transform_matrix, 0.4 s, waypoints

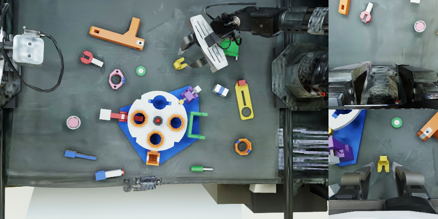R 46 -104 56, -24 44 -86, 88 47 0, 37. L -7 288 244, 0 -9 -100, -100 -1 1, 38. Camera -122 0 852, 3 -6 -100, 0 -100 6
right matrix: -0.403 0.883 -0.239 0.046 0.765 0.469 0.442 -0.104 0.502 -0.004 -0.865 0.056; gripper: 0.037
left matrix: 0.008 -1.000 -0.004 -0.007 -0.996 -0.007 -0.093 0.288 0.093 0.005 -0.996 0.244; gripper: 0.038

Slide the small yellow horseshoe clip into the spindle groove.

right matrix: -0.403 0.883 -0.240 0.038 0.765 0.469 0.440 -0.086 0.502 -0.007 -0.865 0.019; gripper: 0.038
left matrix: 0.004 -1.000 0.000 -0.007 -0.996 -0.004 -0.087 0.287 0.087 0.000 -0.996 0.242; gripper: 0.039
